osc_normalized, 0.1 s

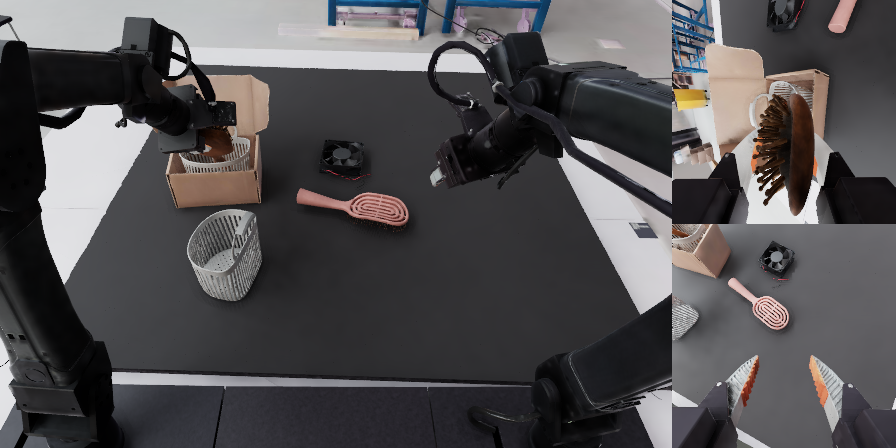R 337 -193 204, 50 23 -83, 41 -91 0, 57. L 469 221 184, 64 -21 -74, -76 -8 -64, 42. Camera -206 0 627, 71 -2 -70, -1 -100 2

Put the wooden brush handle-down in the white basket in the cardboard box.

[0.000, 0.000, 0.000, 0.000, 0.000, 0.000, -0.28, 0.000, 0.000, 0.000, 0.000, 0.000, 0.000, 1.00]
